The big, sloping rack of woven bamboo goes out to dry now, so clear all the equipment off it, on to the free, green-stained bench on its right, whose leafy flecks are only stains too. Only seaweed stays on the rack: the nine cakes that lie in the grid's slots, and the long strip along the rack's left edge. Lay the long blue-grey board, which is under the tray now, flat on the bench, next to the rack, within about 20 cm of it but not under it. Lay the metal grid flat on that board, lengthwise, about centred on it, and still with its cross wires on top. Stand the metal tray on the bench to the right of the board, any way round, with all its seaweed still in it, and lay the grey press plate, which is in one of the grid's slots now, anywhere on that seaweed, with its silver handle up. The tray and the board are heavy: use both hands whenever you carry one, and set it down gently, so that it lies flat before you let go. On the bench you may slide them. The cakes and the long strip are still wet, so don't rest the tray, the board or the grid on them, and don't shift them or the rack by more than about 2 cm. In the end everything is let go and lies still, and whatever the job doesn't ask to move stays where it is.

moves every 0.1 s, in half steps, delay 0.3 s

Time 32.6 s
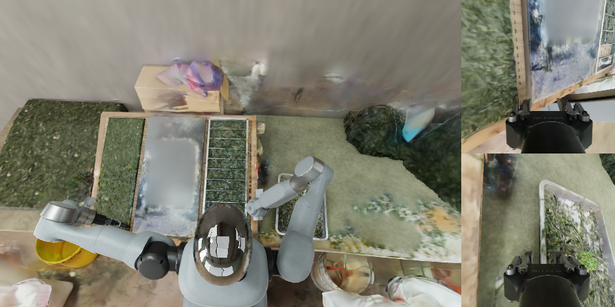C557 R574836379551578537586451485040e586703360 L369822339565576499574437474053e360694308

R501504499500500500460
R501500501500500500470
R496502501500498503487
R496502501500498503487
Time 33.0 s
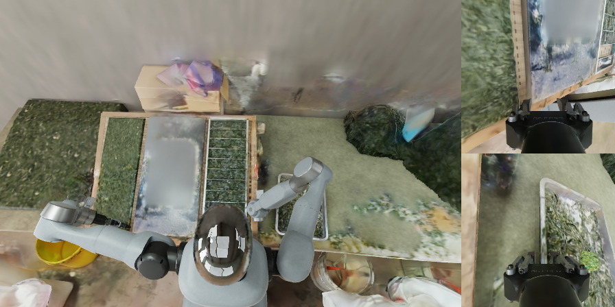C557 R575837379551577538586450485022e586705360 L369822339565576499574437474053e360694308

R496502501500500503486
R496502501
hold
hold
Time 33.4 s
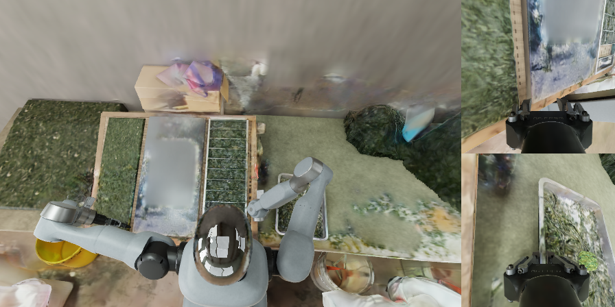C557 R575837379551577538586450485014e586704360 L369822339565576499574437474053e360694308

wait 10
R497496500
R499492501
R499490501
R501486501
R506484503
R510484504
R517488503
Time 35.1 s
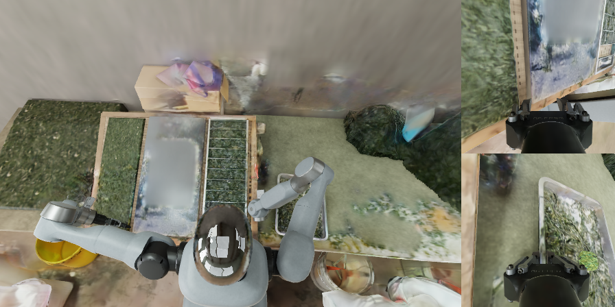C557 R575837379550578537586452486014e587703360 L369822339565576499574437474053e360694308

R523490503
R534492501502500496490
R544492500
R555492497
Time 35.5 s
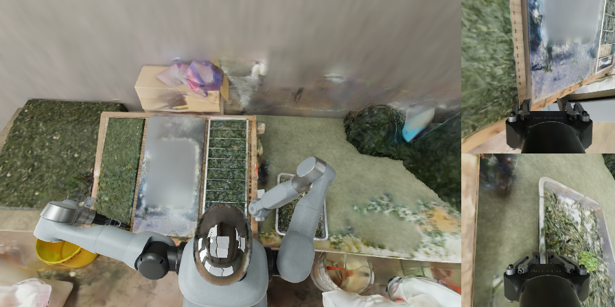C557 R575836379549579537587453487014e588702359 L369822339565576499574437474053e360694308

R561492497
R574492496500500494490
R581490495
R588490493
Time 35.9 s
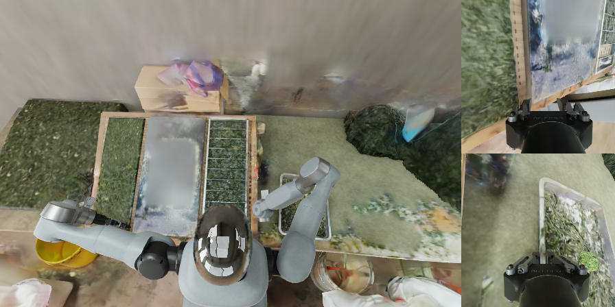C557 R580836378548579538587453487014e592700357 L369822339565576499574437474053e360694308

R585490493502502496490
R586490492
R586490492502502493490
R588490493502502493490
